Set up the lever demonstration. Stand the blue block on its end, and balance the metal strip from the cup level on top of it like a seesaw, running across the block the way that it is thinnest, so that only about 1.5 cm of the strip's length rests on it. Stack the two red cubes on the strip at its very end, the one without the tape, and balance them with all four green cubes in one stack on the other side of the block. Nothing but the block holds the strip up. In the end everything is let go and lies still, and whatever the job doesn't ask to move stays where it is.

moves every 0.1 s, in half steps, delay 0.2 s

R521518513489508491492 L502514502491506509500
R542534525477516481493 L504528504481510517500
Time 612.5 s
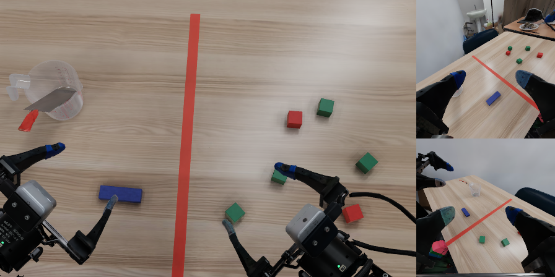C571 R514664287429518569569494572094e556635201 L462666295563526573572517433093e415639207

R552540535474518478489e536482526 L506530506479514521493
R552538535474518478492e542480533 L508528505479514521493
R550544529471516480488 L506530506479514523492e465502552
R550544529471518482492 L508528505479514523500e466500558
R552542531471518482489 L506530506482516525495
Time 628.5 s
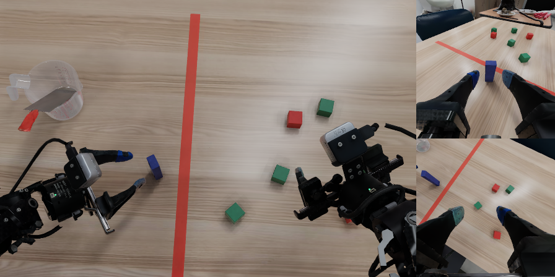C571 R541685304467572561588500547060e566636220 L473707307585528545547499412043e416651251

L464446506485474521500
L466446504485476521500
L466446506485476519505
L464448506483474519505
L462446506481474519500
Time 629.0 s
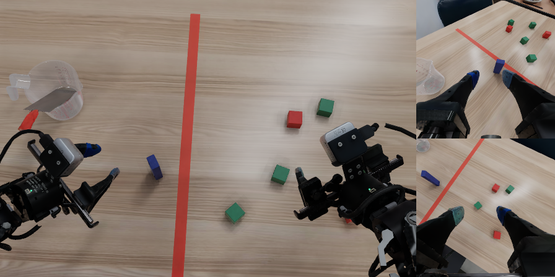C571 R541685304467572561588500547060e566636220 L461695308566550557566498425044e401638243

L464446506479476517500
L462452508479476517500
L458456509479474515500
L453460513481474515500
L449466513479474515500
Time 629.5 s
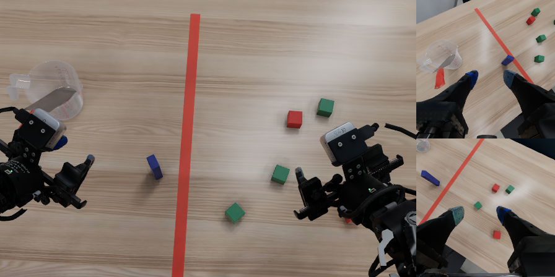C571 R541685304467572561588500547060e566636220 L451685309542571557582496443047e395628243

L443474516477474514505
L443476516479474511505
L461484513488482507500
L465488512490486505500
L464492508486484505500
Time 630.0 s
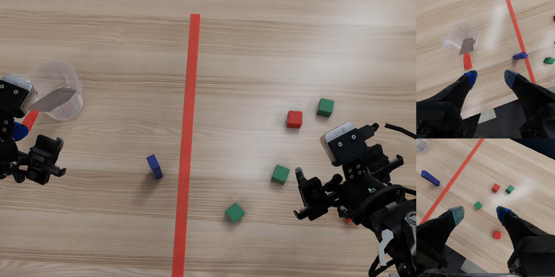C571 R541685304467572561588500547060e566636220 L440679311523585548593496462052e394625245

L463488512488484507500
L470490508490486505500
L484496505494492500500
L490502507494492500500
L491506509492490503500
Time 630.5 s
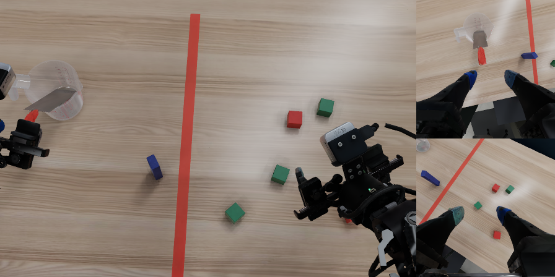C571 R541685304467572561588500547060e566636220 L432677313514590541596498473052e394625247

L489508513490488503500
L491510509490490501500
L489510509490490501500
L490508507492490503500e511518513
L494504506496494500500
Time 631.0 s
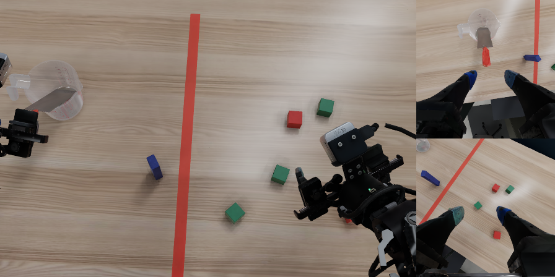C571 R541685304467572561588500547060e566636220 L430678315510593535598497480052e396628250

hold
hold
hold
hold
R499520522498512498500 L501526510500494502496
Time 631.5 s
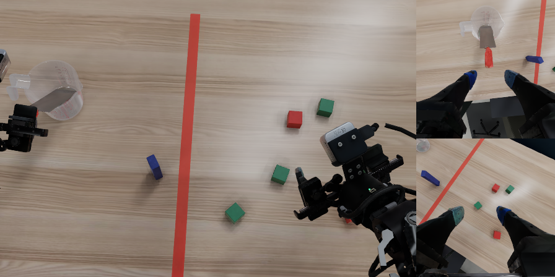C571 R541685304467572561588500547060e565637220 L429679316508594533599497483052e398630252

R499542544496524498500 L503550522502490502500
R496538534496520500500 L507546516500492502500
R496538536494520500495 L503538510500494502500
R503546546492526497495 L501536512
R494536538494520500500 L501528508
R496538536494520500500 L500514502
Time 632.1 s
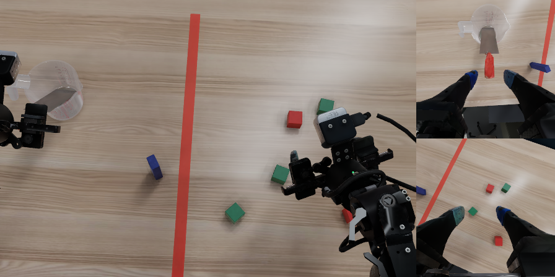C571 R542693313479574564595499532057e560644226 L430688319505594535599499488048e401635254

R503548546494526498500 L500504502
R494538534494520500500
R496538536494520500494 L500502500500500500460
R501546546492524499494 L500500500502500500460
R496538536494518500500 L500500500502500500465
